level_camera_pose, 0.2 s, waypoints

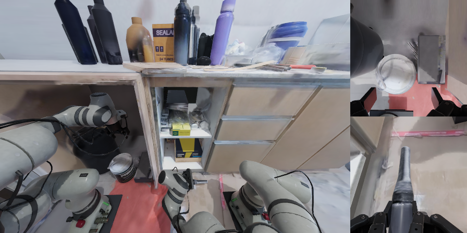R 143 874 386, 62 75 24, 4 28 -96, 34. L -387 520 517, -1 99 14, 100 1 4, 88. Camera 949, 1 54 84, 100 -2 0
R536718347562575524504528404034 L403630379499599514600501504088

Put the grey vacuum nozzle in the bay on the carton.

R536715344562575524505527404000
